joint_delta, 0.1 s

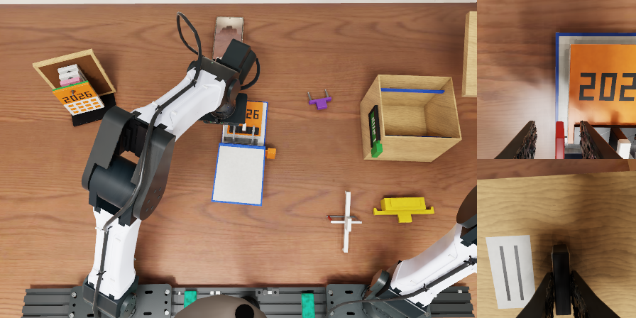R joints -32 109 117 -67 -11 -25, 415 -480 288, 52 -14 -84, -11 -99 10, 12. L joints -29 124 92 -47 -5 -22, 405 53 50, 19 -1 -98, -9 -100 -1, 31. Camera 3 20 883, 34 0 -94, 0 -100 0

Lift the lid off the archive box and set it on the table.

R464490426591479479488 L501502503494506498499
